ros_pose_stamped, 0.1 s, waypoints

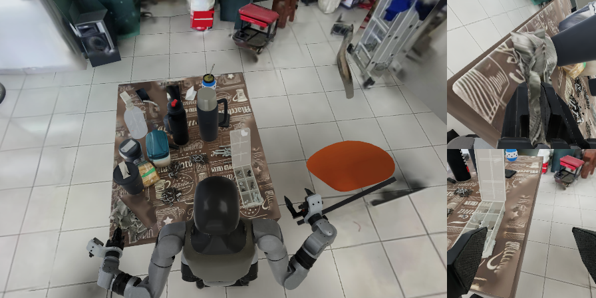R 161 -287 164, 90 33 -28, 33 -94 -4, 82. L 80 394 38, 89 12 -45, 45 -47 76, 10. Camera -174 6 1079, 51 -3 -86, -3 -100 2
right_pose: {position: {x: 0.1614, y: -0.2866, z: 0.1639}, orientation: {x: -0.792, y: -0.122, z: -0.587, w: 0.117}}
right_gripper: {position: 0.0822}
left_pose: {position: {x: 0.0804, y: 0.3944, z: 0.0384}, orientation: {x: 0.715, y: 0.462, z: 0.476, w: 0.223}}
left_gripper: {position: 0.0096}

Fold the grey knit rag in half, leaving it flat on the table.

left_pose: {position: {x: 0.0764, y: 0.3988, z: 0.0392}, orientation: {x: 0.718, y: 0.463, z: 0.476, w: 0.208}}
left_gripper: {position: 0.0000}
